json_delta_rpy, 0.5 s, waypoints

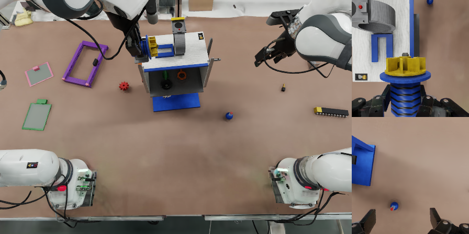R 404 -336 326, 9 14 -99, 27 -96 -11, 83. L 364 144 459, 4 -12 -99, -99 -12 -2, 44. Camera -51 23 935, 35 0 -94, 0 -100 -1

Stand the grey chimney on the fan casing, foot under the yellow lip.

{"right": {"position": {"x": 39.9, "y": -52.2, "z": 6.5}, "rotation": {"roll": -7.9, "pitch": 5.3, "yaw": -15.5}}, "left": {"position": {"x": 59.6, "y": 13.0, "z": -37.6}, "rotation": {"roll": 1.9, "pitch": 0.1, "yaw": 0.0}, "grip": 0.05}}
